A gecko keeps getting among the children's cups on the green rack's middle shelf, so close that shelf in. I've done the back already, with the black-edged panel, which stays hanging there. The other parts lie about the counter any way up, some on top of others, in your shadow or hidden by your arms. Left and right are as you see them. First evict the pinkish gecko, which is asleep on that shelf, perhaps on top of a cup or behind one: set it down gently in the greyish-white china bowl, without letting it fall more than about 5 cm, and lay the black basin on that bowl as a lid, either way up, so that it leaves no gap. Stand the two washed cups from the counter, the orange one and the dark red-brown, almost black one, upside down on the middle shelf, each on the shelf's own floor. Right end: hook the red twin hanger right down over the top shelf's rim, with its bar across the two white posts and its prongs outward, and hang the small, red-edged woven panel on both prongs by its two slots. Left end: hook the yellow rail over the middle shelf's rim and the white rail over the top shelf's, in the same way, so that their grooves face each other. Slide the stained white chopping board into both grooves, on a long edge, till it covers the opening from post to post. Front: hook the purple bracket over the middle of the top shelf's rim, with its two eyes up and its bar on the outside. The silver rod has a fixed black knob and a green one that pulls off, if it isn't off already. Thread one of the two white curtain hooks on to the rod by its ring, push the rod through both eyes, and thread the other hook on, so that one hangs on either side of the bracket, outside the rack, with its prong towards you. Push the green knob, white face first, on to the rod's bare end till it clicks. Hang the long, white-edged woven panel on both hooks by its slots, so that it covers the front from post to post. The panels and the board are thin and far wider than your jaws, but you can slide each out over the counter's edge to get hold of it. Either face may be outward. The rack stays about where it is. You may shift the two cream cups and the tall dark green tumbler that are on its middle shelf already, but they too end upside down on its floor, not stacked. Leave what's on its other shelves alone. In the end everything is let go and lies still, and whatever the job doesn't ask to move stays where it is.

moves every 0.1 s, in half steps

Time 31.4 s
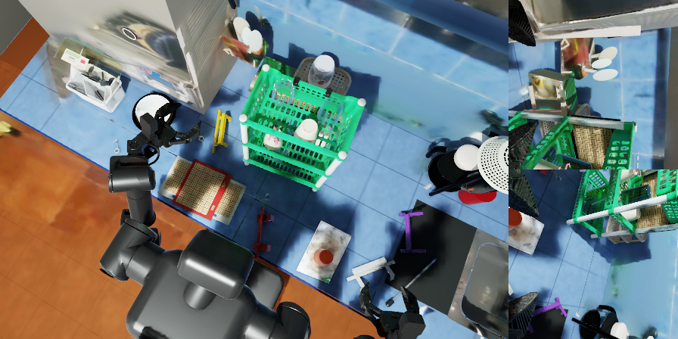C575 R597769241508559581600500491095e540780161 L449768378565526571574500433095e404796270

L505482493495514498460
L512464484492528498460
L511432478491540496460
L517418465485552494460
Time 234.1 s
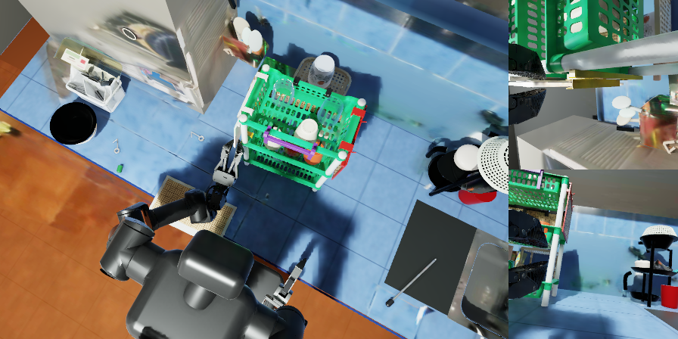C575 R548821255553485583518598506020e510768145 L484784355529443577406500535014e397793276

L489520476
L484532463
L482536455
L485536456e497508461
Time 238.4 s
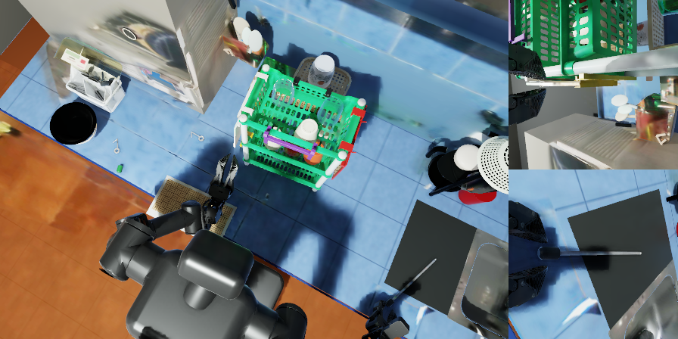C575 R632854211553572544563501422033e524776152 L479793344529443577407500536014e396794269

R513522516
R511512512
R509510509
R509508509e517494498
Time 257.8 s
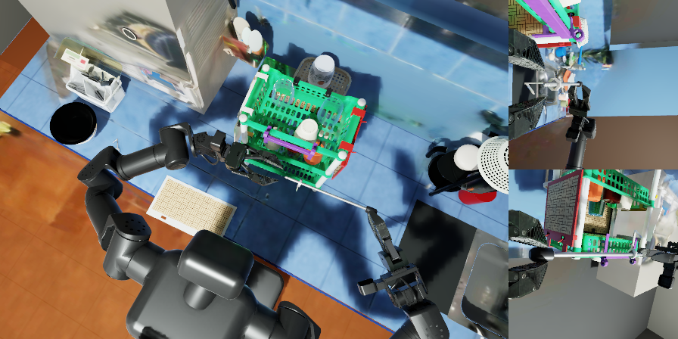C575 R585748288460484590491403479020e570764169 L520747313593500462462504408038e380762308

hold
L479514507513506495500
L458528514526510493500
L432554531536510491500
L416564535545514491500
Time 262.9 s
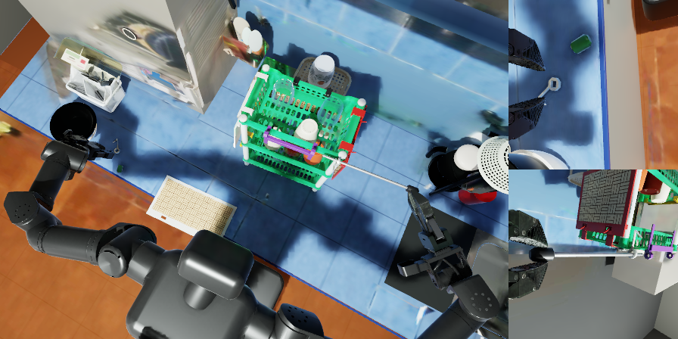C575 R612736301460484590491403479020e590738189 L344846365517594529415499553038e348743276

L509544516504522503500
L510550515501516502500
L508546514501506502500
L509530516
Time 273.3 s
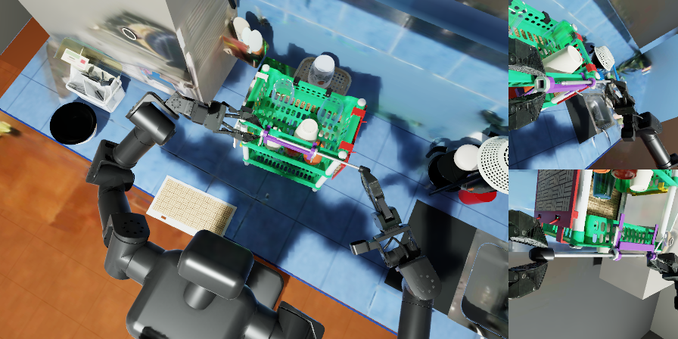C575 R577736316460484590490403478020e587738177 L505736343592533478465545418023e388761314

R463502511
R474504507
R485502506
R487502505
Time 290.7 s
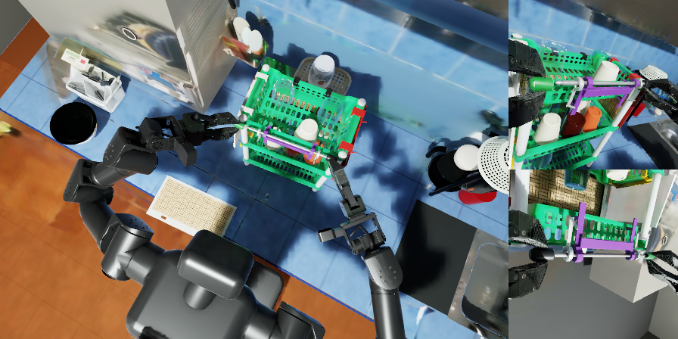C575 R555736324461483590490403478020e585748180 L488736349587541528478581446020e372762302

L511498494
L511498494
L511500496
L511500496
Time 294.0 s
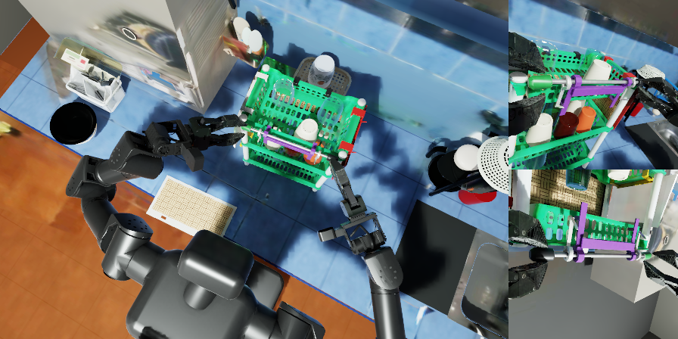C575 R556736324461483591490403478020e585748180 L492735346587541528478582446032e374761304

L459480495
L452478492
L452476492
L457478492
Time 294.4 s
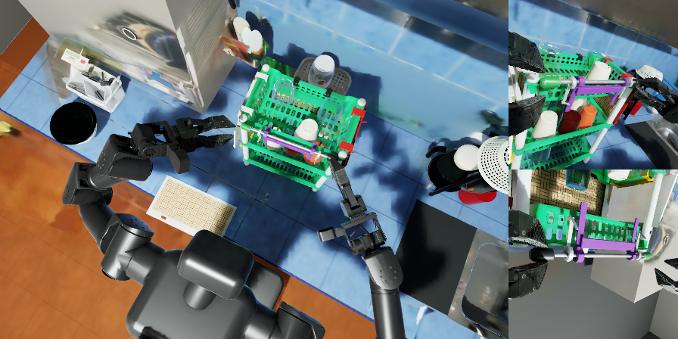C575 R556736324461483591490403478020e585748180 L484731343587542528478582446033e371762301

L474486498
L489494504
L496500505
L496500505
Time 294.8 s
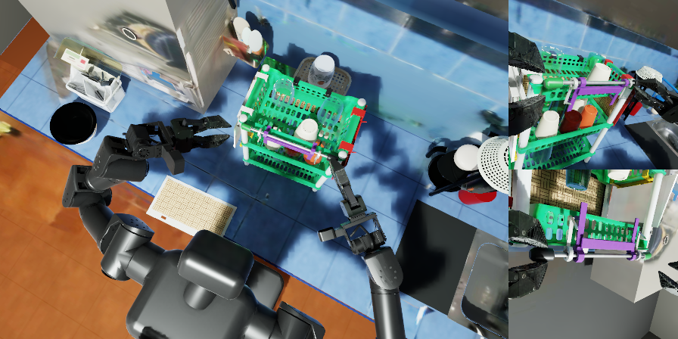C575 R556736324461483591490403478020e585748180 L482730342587541528478582447033e371763299

L496500505
L496498505
L497500504
L497500504
hold
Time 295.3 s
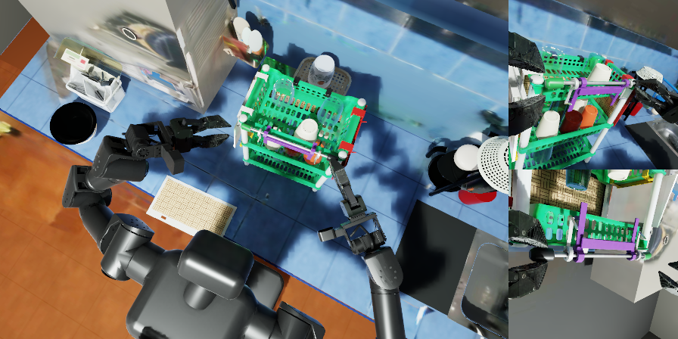C575 R556736324461483591490403478020e585748180 L482730343587541529479582447033e371763299

hold
hold
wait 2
R497500499500500500514 L497526506508498498493
R497500499500500500514 L495550512517494498493
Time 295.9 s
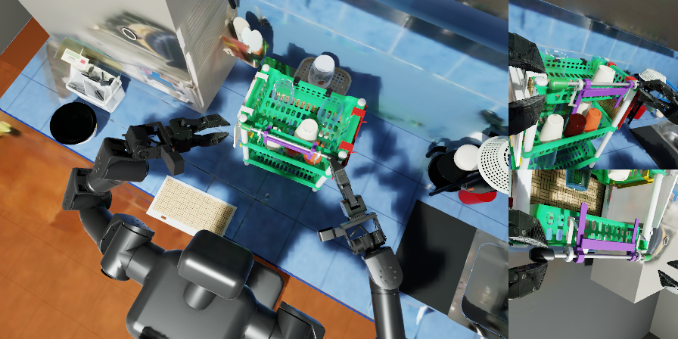C575 R556737324461484591490403478024e585748180 L481732345586538533481585451030e370766294

R497500499500500500512 L490590508523490496495
R496492497501500502505 L486610508529488495500
R505494484 L480630497525488495500
R513496470 L477630495525486495500
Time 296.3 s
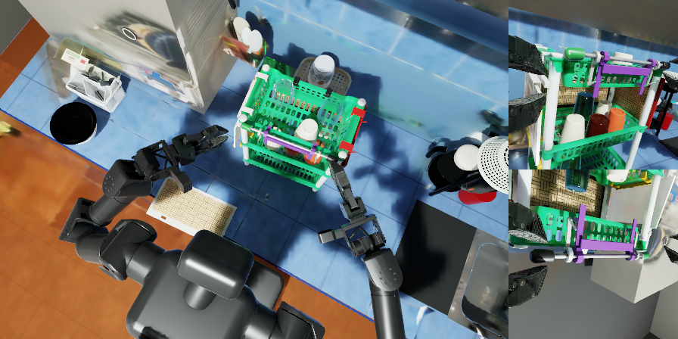C575 R556737323461484591490403478032e585747179 L478748347584525547488595470027e366777270

R520508457 L473630488522486495500
R522512449 L471630480520486496500
R523516451 L465624474520484496500
R525512454 L463618466518484495500
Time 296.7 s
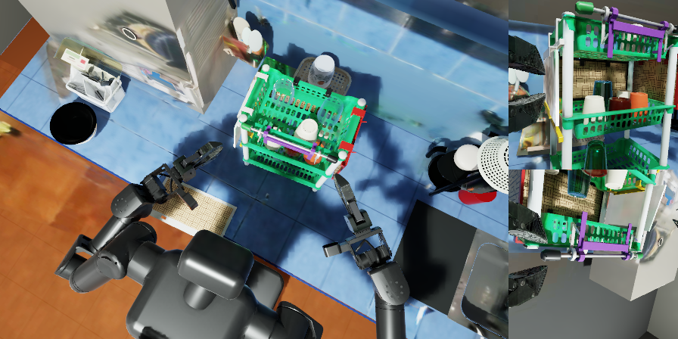C575 R559739313460484590490403479033e581746170 L471773345578508563496600493027e368777238

R519506473 L460612456515484494500
R511498491 L457606451515484494500
R503496501 L455600443513484495500
R503494501 L453594439510484497500e505462443
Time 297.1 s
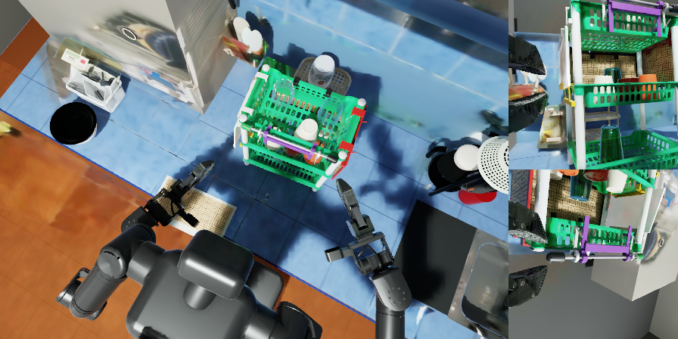C575 R561740311461484591490403479033e579747168 L461792336569495572500600507027e373772219

R502494499 L450586434507484496500e490458457
R502492499 L452584426505486497500
R500494500 L450580422503486496500
L446572423501486497500e495468475
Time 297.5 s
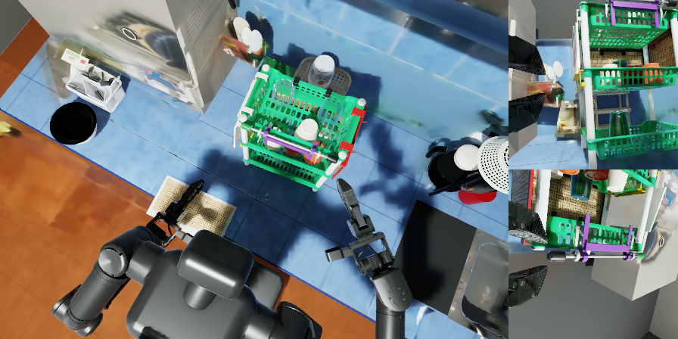C575 R561740311461484591490403479033e579747168 L450806322561488579501599514027e375765210

L445566421500486500500e483468486
L450564413500488500500
L452562412497488499500
L448562414495488498500e492480490
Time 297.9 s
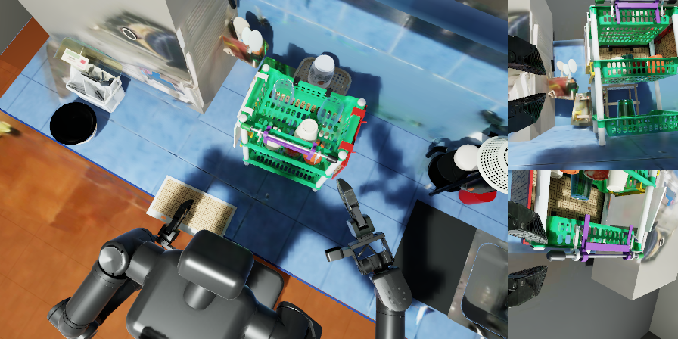C575 R561739311461484591490403479033e579747168 L438818305552487584501599515027e375760206

L448560414493490499500e483482502
L455562411492492502500
L454562413491490500500
L453566419489490501500e499504503
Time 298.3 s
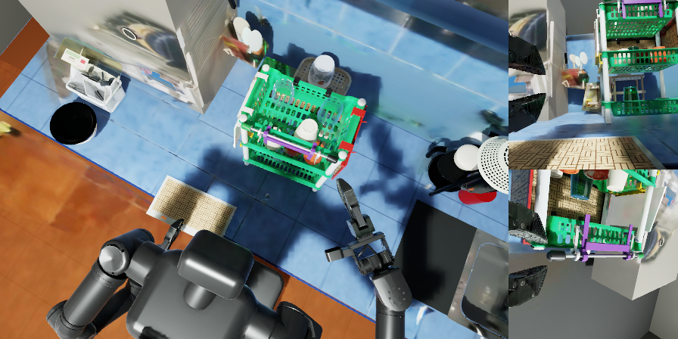C575 R561739311462484591490403479033e579747168 L428830288546491589499599510027e375759204

L457574426489492501500e495516516
L467580432488496500500
L478594453490496499500
L488604470490496499500
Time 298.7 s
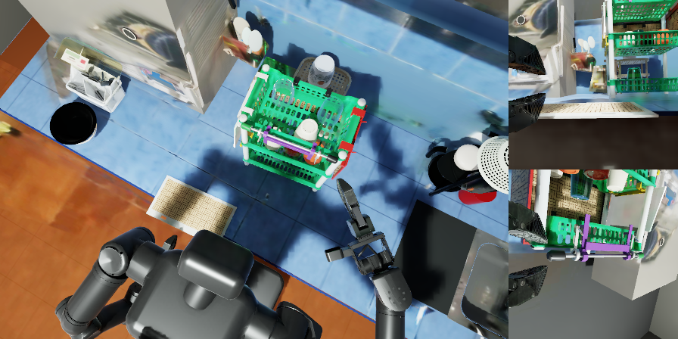C575 R561739311462484591490403479033e579747168 L420848275542499591498600502027e377765207

L500584496494498497500e524566544
L507560508e514554545
L511528508
L509508504
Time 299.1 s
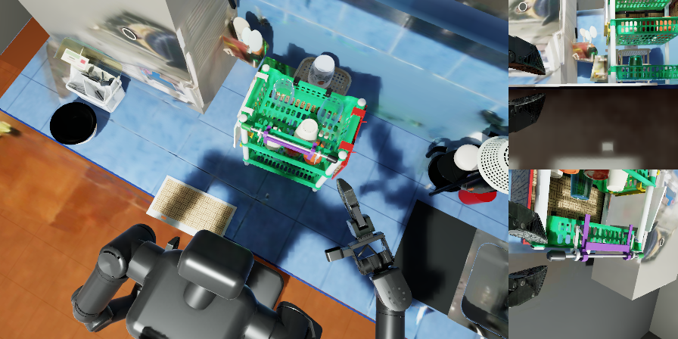C575 R561739311462484591490403479033e579747168 L420858275541500591499600500027e380774213

hold
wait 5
L509502520
L519504538
L522498547
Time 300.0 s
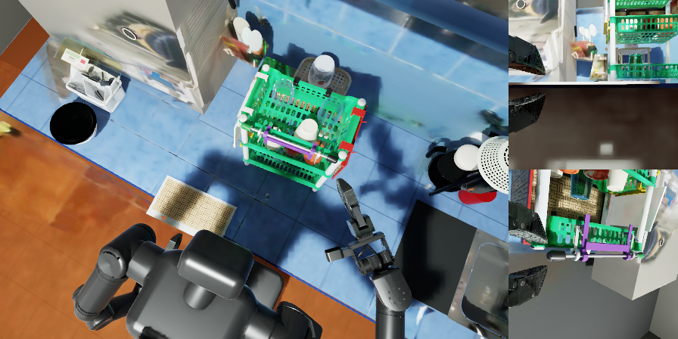C575 R561739311462484591490403479033e579747168 L423859280541500591499600500027e380775215

L520496544
L514498533e488506520
L510498526e488506520
L511498512
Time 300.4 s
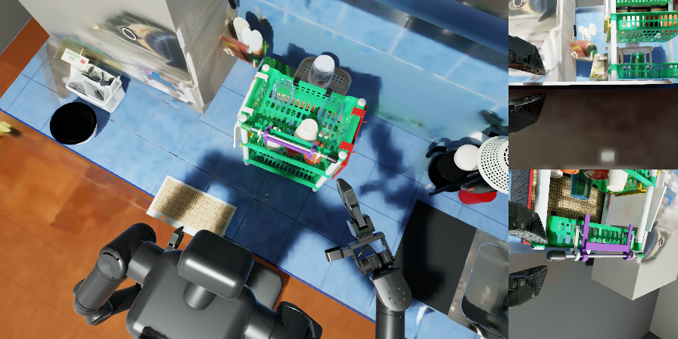C575 R561739311462484591490403479033e579747168 L425858286541500591499600501027e379776218

L506498503
hold
hold
L500500500500502500473
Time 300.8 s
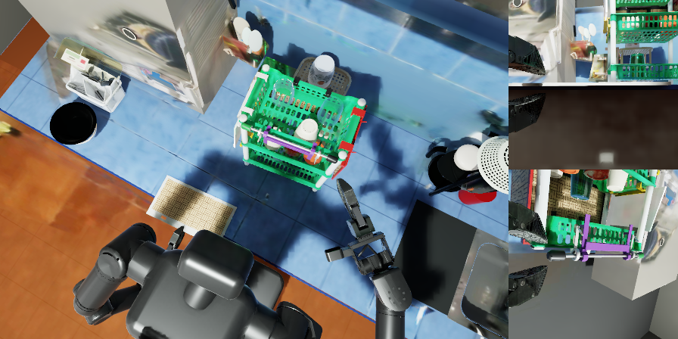C575 R561739311462484591490403479033e579747168 L426858286542499591500600501023e379776218

L500500500500502500473
L500500500500500500482
hold
hold
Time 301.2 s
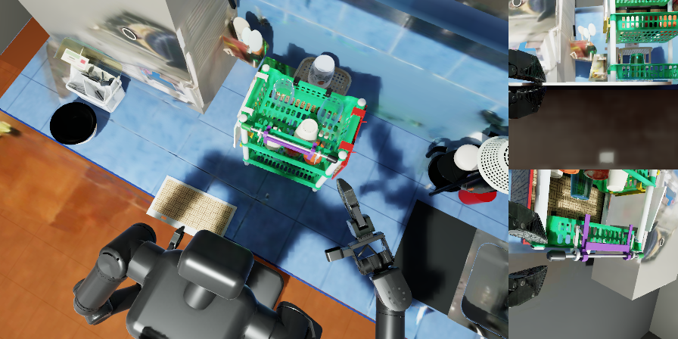C575 R561739311462484591490403479033e579747168 L426858286542500591500600501004e379776218

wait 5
L500488500
L500476500
L497458499
L496444497
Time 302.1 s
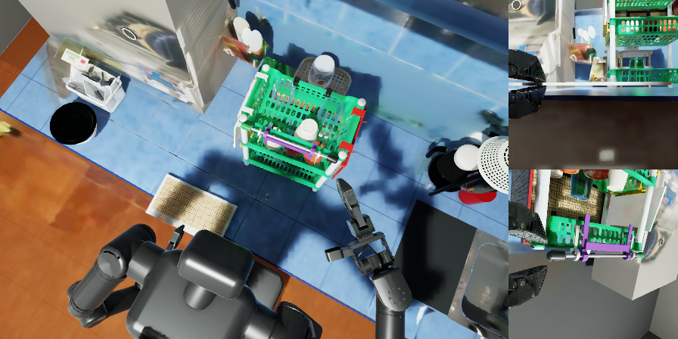C575 R561739311462484591490403479033e579747168 L426852287542499591500600501004e375772216

L498444496
L498452496e466462496
L496472497e477478504
L500492496
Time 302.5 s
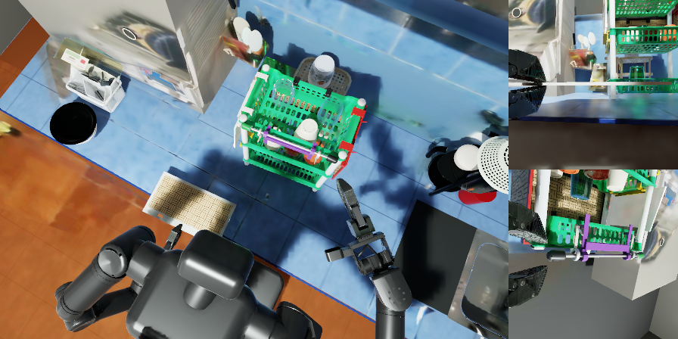C575 R561739311462484591490403479033e579748168 L426844287542499591499600501004e370766215

hold
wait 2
R488524502501496502493 L509490516496502500497
R472546504505494504493 L518478536492506502497
R456580508504492507494 L522466545494508501497
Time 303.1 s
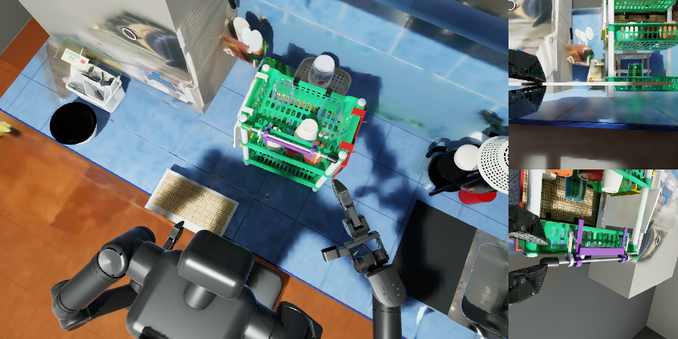C575 R559743311460481590492403476028e579748169 L428843290544503590499600497004e368764216

R443594509503488510500 L520466544494506501497
R440600511501488511500 L521468543492506502497
R441596512503488510500 L521466543490508503497
R440594511504488511500 L521464543490510503497
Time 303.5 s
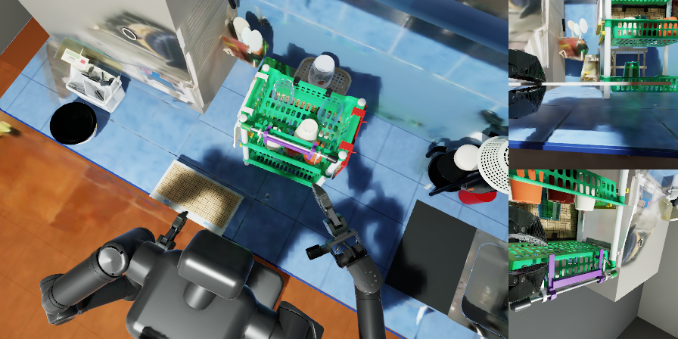C575 R545765312453476585501404473026e576760176 L433837300549511587496599489004e360759222

R442594511502488512500 L521466543489510504497
R442596511500488512500 L521466543488510502497
R442596511497490511500 L521466543488510502497
R440598508491488509500 L524466544486510503497
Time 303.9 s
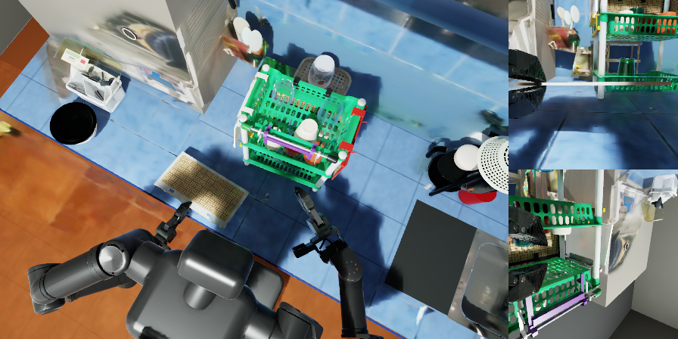C575 R533785314448473581510404474026e570772183 L437831308554522581492597479004e353753229

R439600506485486510500 L524464544486510503497
R440598503473484508500 L524464544488512502497
R438598500460480506500 L524466544488512502497
R437594498458476503500 L523466542490510503497
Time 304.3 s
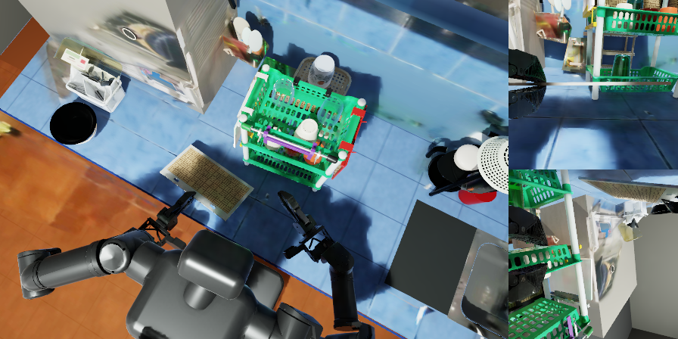C575 R522804314441485579517402494026e567777189 L441826316559531575488595470004e348748238

R436594499457472501500 L524464539492510502497
R433592503463472500500 L515478524496506500497
R433588507470472499500 L508488510
R448568508477478499500
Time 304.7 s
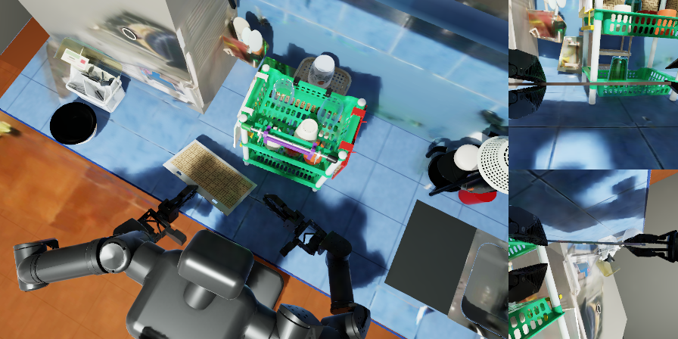C575 R508824312426506567515405526026e565780202 L444822321561534571486593467004e346746244

R465546510486486499500
R482524505495494498500
R491508500
hold
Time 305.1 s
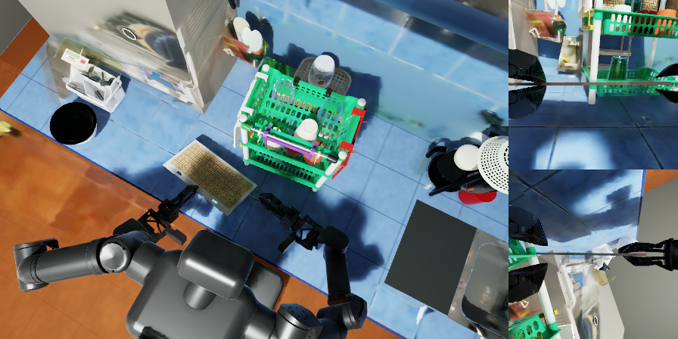C575 R504829314422510562513406532026e563782209 L444822321561534571486593467004e346746244

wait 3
R481504515
R465502531497500499500
R453498535
R457500533
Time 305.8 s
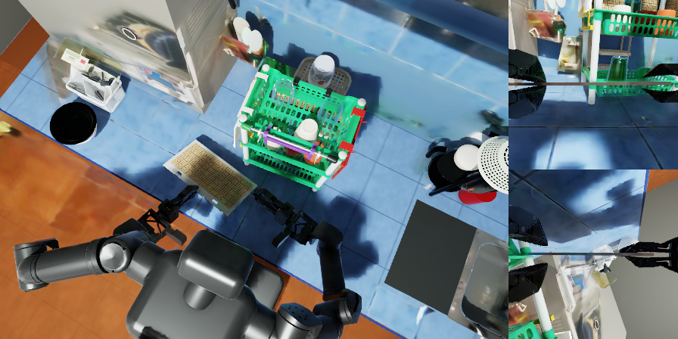C575 R498830319422511562513406533026e561783212 L444822321561534571486593467004e346746244

R466502526
R474502519
R485502510
R493502504
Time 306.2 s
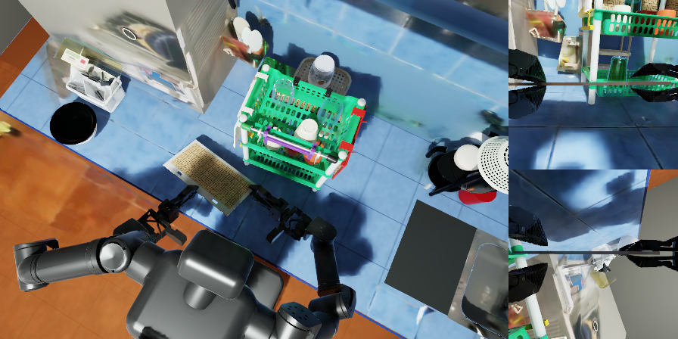C575 R493830322422511562513406533026e558785215 L444822321561534571486593467004e346746244

hold
hold
R500500500500500500474
R500500500500500500474
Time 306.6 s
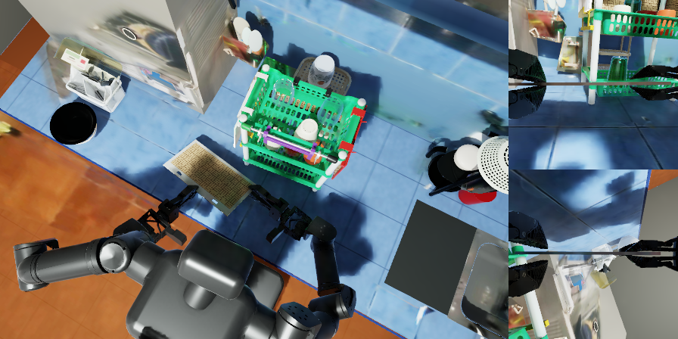C575 R493830323422511562513406533017e558785215 L444822321561534571486593467004e346746244

R500500500500500500483
hold
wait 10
L500500500500500500516
L500500500500500500516
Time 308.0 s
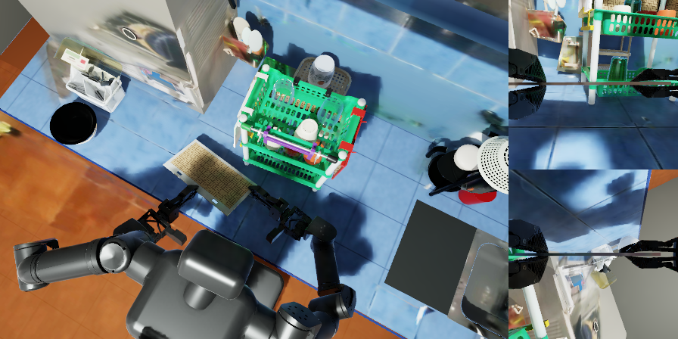C575 R493830323422511562513406533004e558785215 L444822321561534571486593467005e346746244

L500500500500500500513
L500500500500500500505
hold
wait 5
L487492484
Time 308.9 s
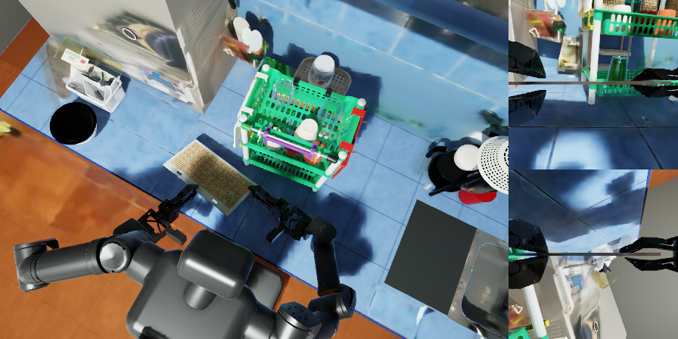C575 R493830323422511562513406533004e558785215 L444822321561534571486593467018e346746244

L474484469
L466484459
L463484459
L467486461
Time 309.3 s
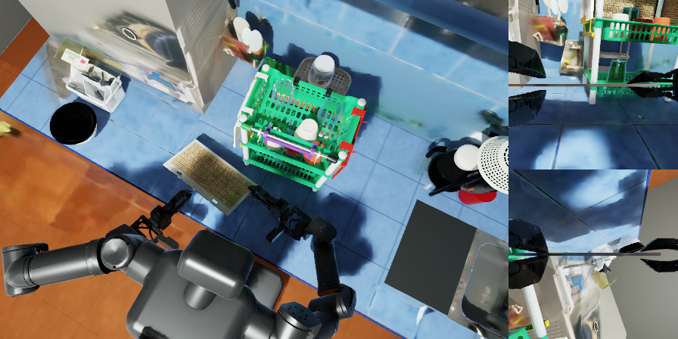C575 R493830323422511562513406533004e558785215 L438818314562534571486594468018e344736241

L470488466
L482494480
L493500492
hold
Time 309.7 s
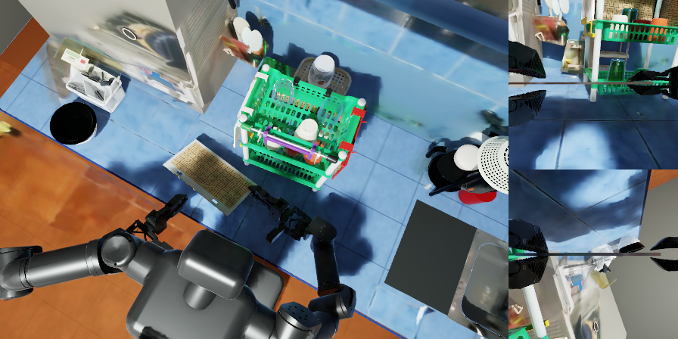C575 R493830323422511562513406533004e558785214 L435817310561534571486593467018e344731239

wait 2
R518486495486502503496
R535470490474506507496
R560454485463510511496
R567450477456508515496
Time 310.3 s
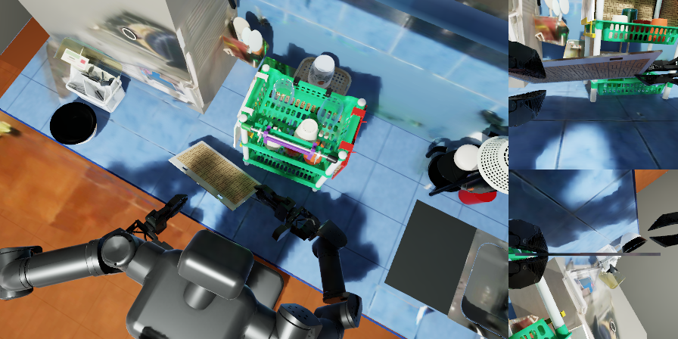C575 R501822321423519561521417552004e563782208 L435817310561534571486593467018e344731239

R573444475457506517496
R574444477456504520496
R574442477457502521496
R575440479458500523496
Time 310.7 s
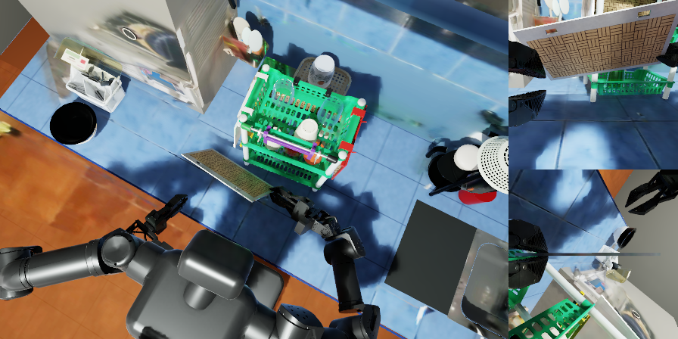C575 R515810316420525555535444575004e572774201 L435817310561534571486593467018e344731239

R577436482461498524496
R577436482463496525496
R579436482465496528496e523470496
R580438483464496529496e519474501
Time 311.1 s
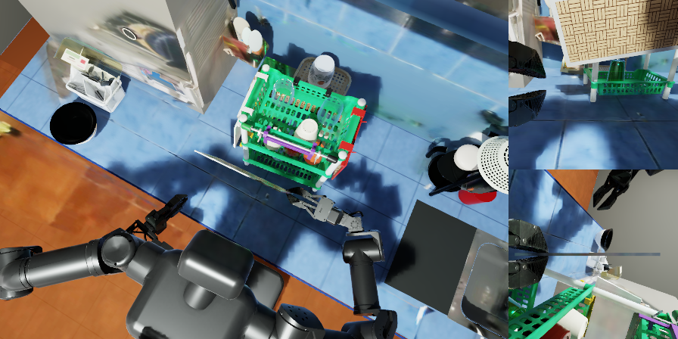C575 R529797311413521545540476588004e579766199 L435817310561534571486593467018e344731239

R581438485465498531496
R581436485467496532496
R582438482468496534496
R583436484467498535496
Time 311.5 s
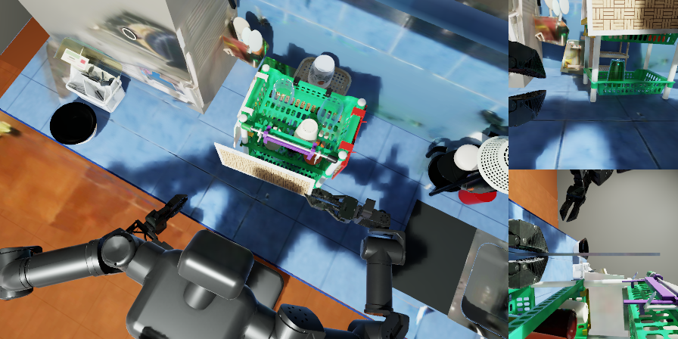C575 R542786307408510538538506592004e582762201 L435817310561534571486593467018e344731239

R567448488473498526496
R552460492483500519496
R528478496492500511496
R514494501
